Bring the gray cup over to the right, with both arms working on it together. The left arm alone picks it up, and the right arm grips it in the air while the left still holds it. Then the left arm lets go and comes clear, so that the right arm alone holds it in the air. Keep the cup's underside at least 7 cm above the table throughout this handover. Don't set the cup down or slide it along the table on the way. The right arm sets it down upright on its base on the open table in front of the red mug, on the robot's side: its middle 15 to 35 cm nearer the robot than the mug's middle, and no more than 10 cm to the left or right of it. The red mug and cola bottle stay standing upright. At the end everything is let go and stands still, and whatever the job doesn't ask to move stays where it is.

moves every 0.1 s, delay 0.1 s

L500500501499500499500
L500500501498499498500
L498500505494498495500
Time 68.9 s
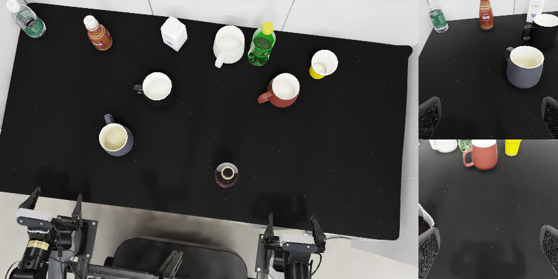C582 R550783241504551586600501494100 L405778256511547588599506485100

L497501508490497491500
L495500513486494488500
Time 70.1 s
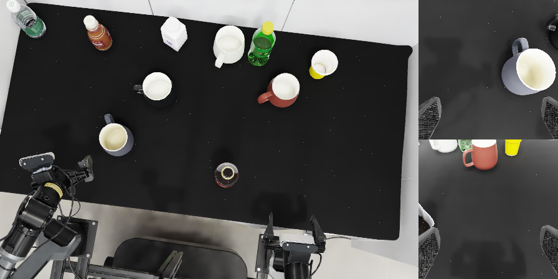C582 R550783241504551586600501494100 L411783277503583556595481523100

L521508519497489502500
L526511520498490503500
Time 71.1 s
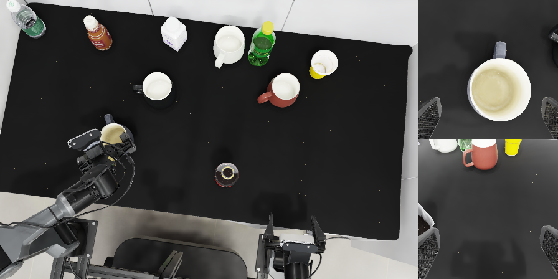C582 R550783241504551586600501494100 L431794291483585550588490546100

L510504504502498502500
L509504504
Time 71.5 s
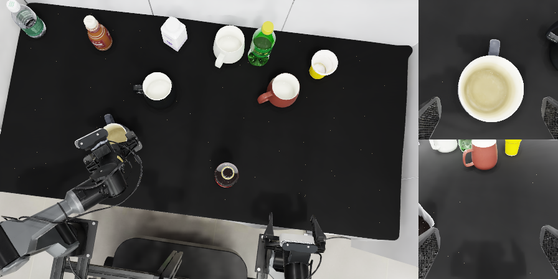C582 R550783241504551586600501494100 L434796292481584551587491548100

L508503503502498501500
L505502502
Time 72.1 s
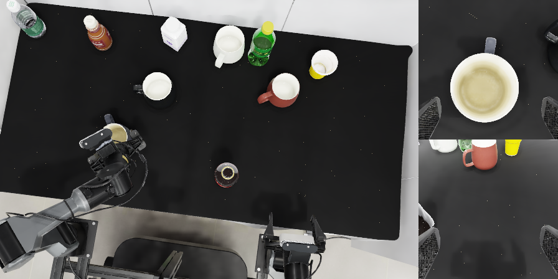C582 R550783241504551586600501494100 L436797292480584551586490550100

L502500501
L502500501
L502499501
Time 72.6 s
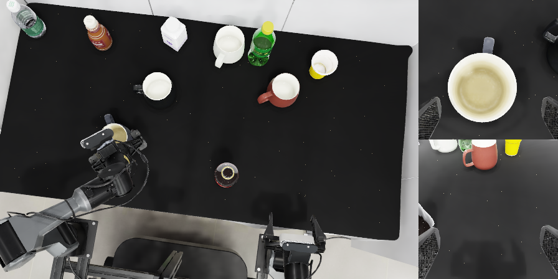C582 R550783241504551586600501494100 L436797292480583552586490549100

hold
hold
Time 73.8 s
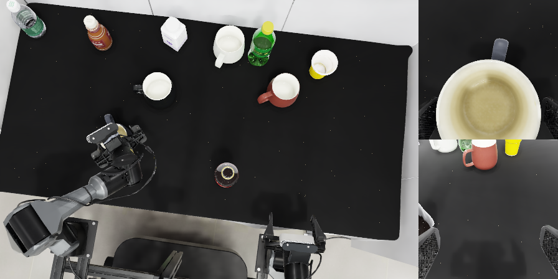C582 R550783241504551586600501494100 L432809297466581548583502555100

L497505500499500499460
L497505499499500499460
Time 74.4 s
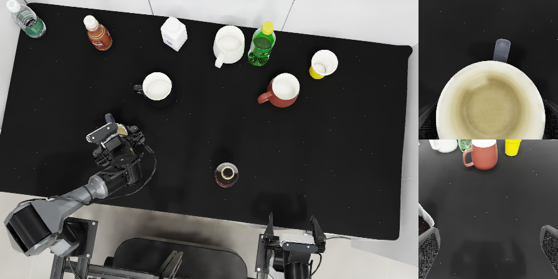C582 R550783241504551586600501494100 L432810298467581548583501555089

L498484499500503497490
L500470500501508496490
L502458501502512496490
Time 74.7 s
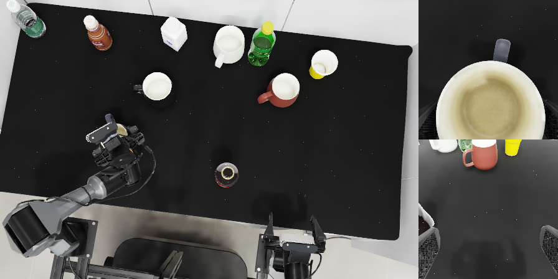C582 R550783241504551586600501494100 L433808297469582548585501553089

L502458502502512496490
L505457503502516497490
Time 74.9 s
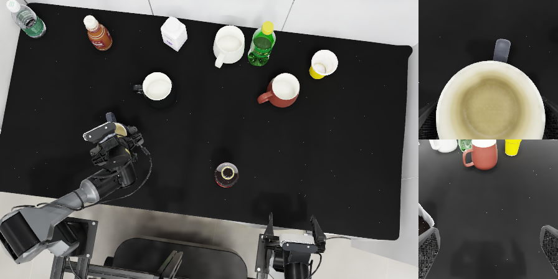C582 R550783241504551586600501494100 L433802297474582551588499547089

L508456503502520498490
R495493502500496500500 L510458503502523499490
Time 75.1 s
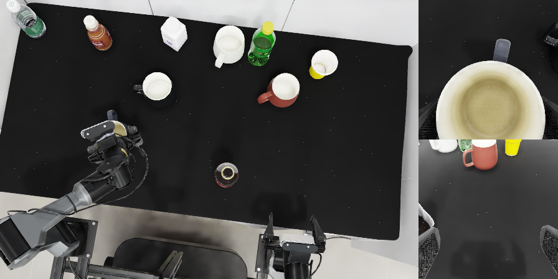C582 R550783241504551586600501494100 L435797297479582553592498539089

R491487504501492499500 L511461503502524500490
R484475507501485498500 L510467502502524501490
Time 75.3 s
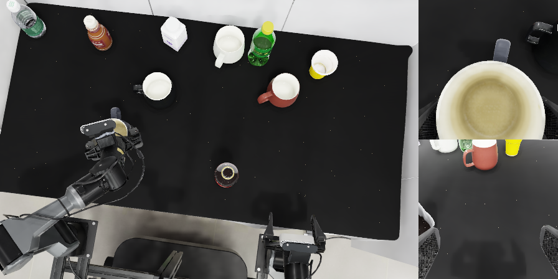C582 R549782242502551586600501497100 L437790297488582556597499523089

R479467510501480497500 L511470501502525501490
R484473509502485498500 L508477501502517500490
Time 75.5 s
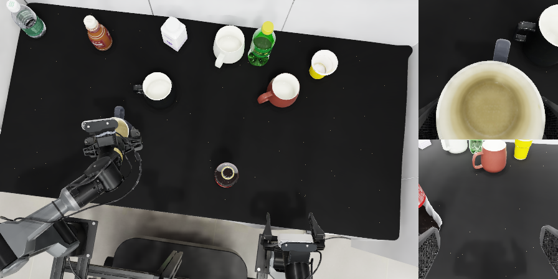C582 R547778242496552586600500504100 L438787297492582556599501514089

R483472510502485498500 L508479502503517499490
R481469512501482497500 L510479502503518499490
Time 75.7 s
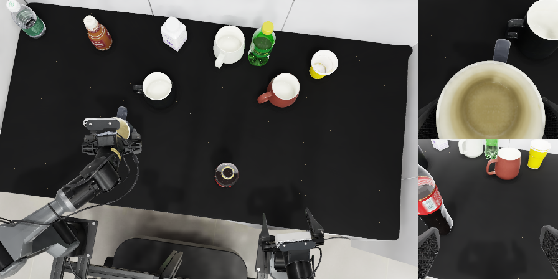C582 R544774244489551585599499514100 L439785296495583556600504503089

R483472510501484498500 L509480503504517499490
R481471512502484497500 L511479503504517498490
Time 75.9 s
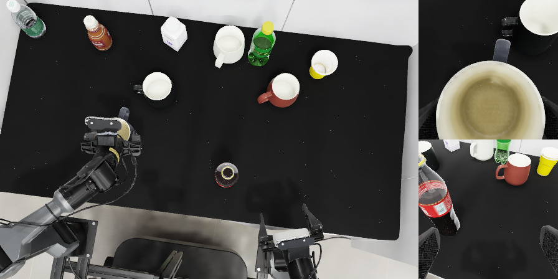C582 R541769245481552584597498524100 L439784296498583555600506494089

R479470514501484497500 L512478503505518498490
R480472513501485497500 L511479503505517498490
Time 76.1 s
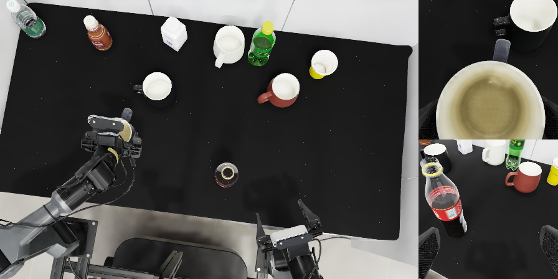C582 R538765247475552582595497532100 L440783295502584555599507486089

R477472513501484497492 L512479503505518498490
R473472515501483496492 L512479502505518498490
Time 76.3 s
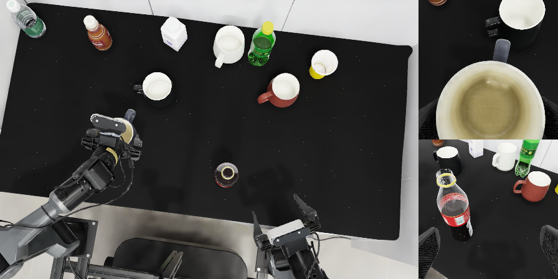C582 R534760249467552579591495542096 L441782295506584554596510475089

R474474514501484496500 L512479502505517497490
R472475516501483495492 L513479503506518497490
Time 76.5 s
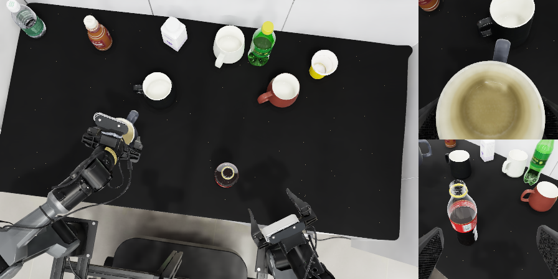C582 R531756251462553576587493549093 L442781294509584553594511468089

R471476518500482495492 L513479503506519497490
R474480516500485495500 L513479504506517497490
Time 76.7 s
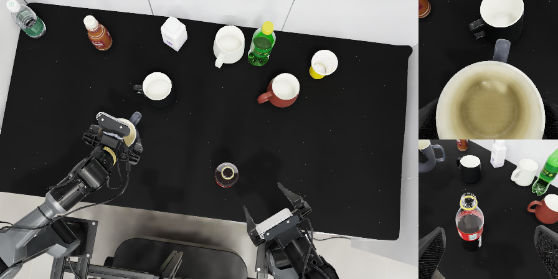C582 R527752254456553573582490556087 L443781294512585552590512459089

R472483518500484494492 L513478503506519497490
R471483521500484494493 L514478503507520497490
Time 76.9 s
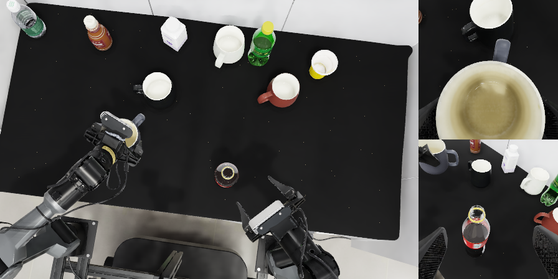C582 R522748256450555567575488565083 L444780293516585550586514450089

R479487520501488495500 L513479504507517497490
R475490519501487494492 L514479504508517496490
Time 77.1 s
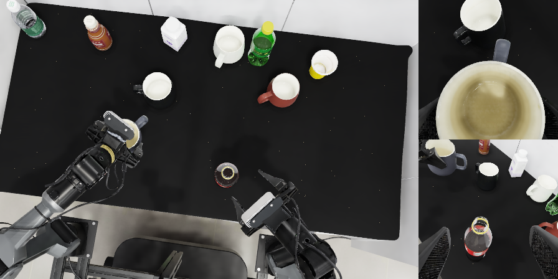C582 R518746260447556563570486570079 L445780293520585548580515442089

R469492519501486494492 L514478505508518495490
R470493518501487494500 L514479505508517495490
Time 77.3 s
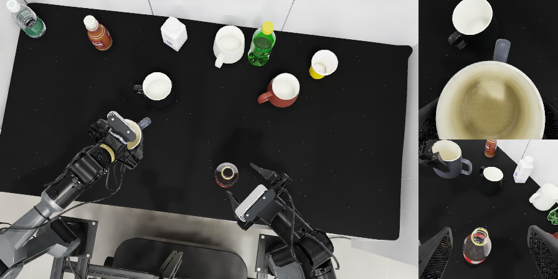C582 R514744263444558560564484575073 L447779293523585547574516435089

R470496521501487493492 L514478505508517495490
R468498524502486492492 L514477506509517495490
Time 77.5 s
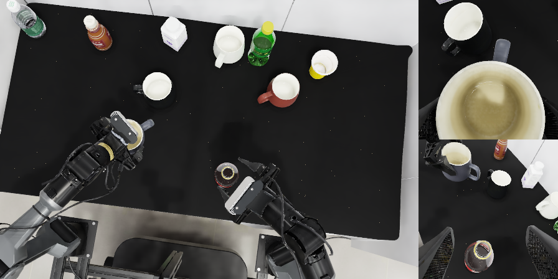C582 R509743266442560555557482580069 L448779292527585545567517428089

R471499522502487493500 L514478506509516495490
R470504522502487493492 L515478507510517494490
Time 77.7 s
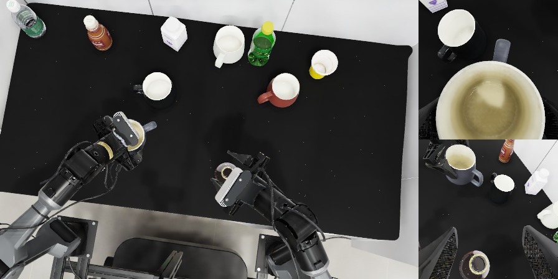C582 R504743271441562551550479584064 L449778292531585543560518422089

R468508523502486492492 L515478508510517494490
R469507520503486493500 L514478508510516494490
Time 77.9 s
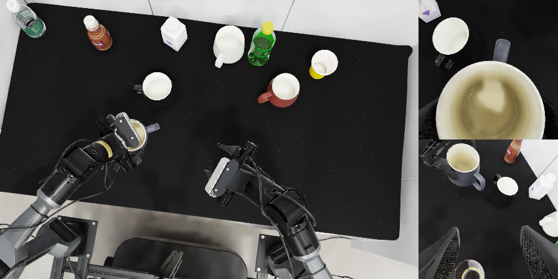C582 R499744275440565547543477587058 L450777292535584542552520417089

R469510521503487493492 L515478509510516493490
R468513522503487493493 L515478510511516493490
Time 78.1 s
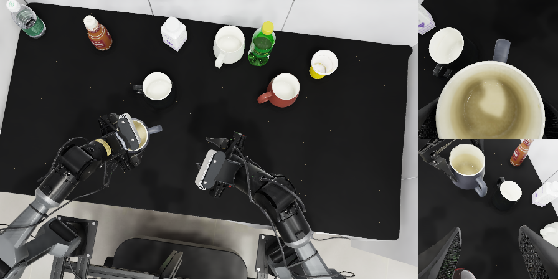C582 R493747279440568542534474590053 L451776292540583539542521412089

R469514523504487493500 L515478511511515493490
R471516522504488494494 L514477512512514492490
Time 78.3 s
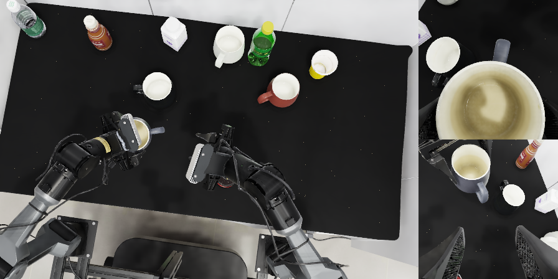C582 R489749282440570539528472592050 L452776292543582537535523409089

R475516520504489495494 L513477512512512492490
R479514517504491496500 L511477512512510492490
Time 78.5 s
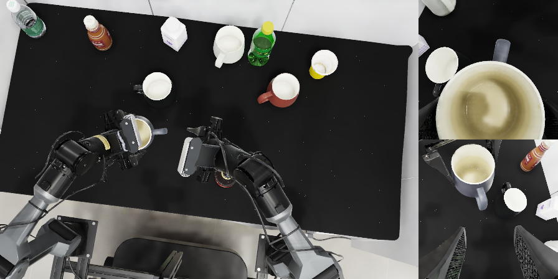C582 R485752286440572536520470593046 L454775293547580536528525407089

R482511514504493497500 L510477511511508492490
R486507511503494498500 L508478511509505493490
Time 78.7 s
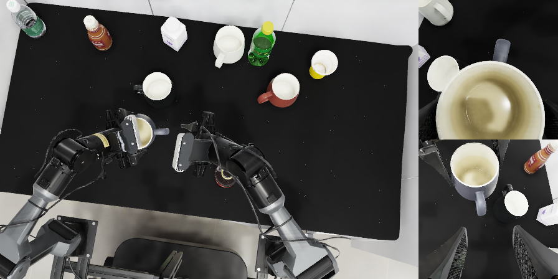C582 R482756289441573534515468594045 L454774293551579535522527406089

R488505509503495498500 L508478511509504493490
R491504507502496498500 L507479511509503493490
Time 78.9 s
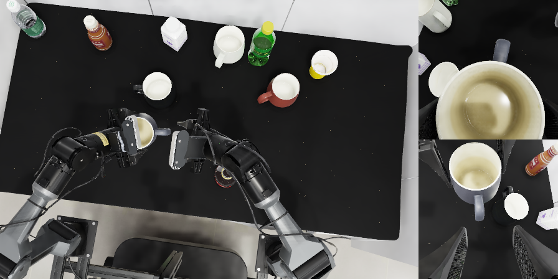C582 R480757291441574533511467594045 L455774293553578534518529406089

R492504506502497499500 L506480510508502493490
R493504506502497499500 L506480510508502493490
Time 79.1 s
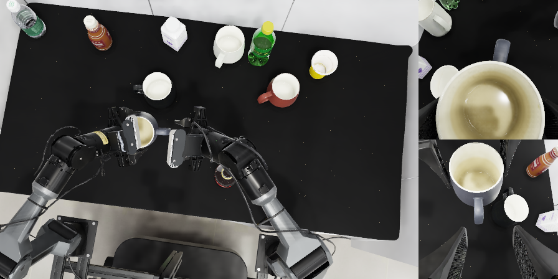C582 R479758291441574533509466594045 L456773294554577533515530406089

R493504506502497499500 L506480511508501492490
R492504506502497499500 L506479511508501492490
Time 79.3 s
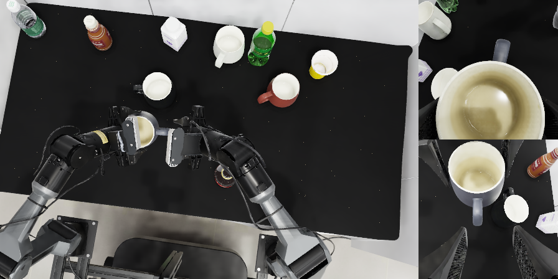C582 R478759292442575532507466594045 L456773294556576533513531406089

R493503505502498499500 L505479511508501493490
R495501504 L505481510507500494490
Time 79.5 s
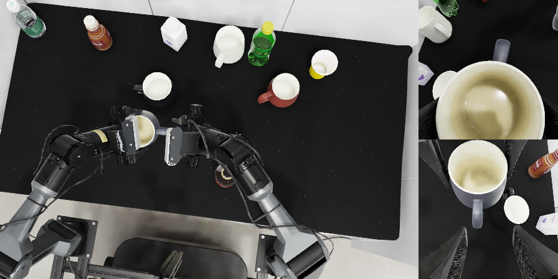C582 R477760293442575531506465594045 L456772294557575533512532406089

R497499502 L504482509506499494490
R498498502 L503482509506498494490
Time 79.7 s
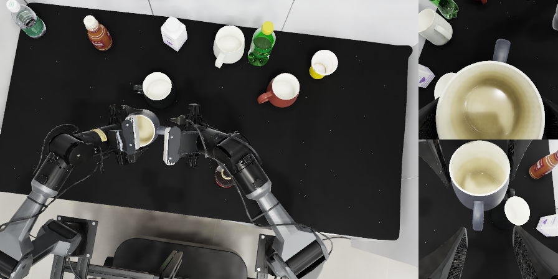C582 R477761293442575531505465594045 L456772295558575533511533406089

R498498502 L503482508506497494490
R498498502 L503482508506497494490
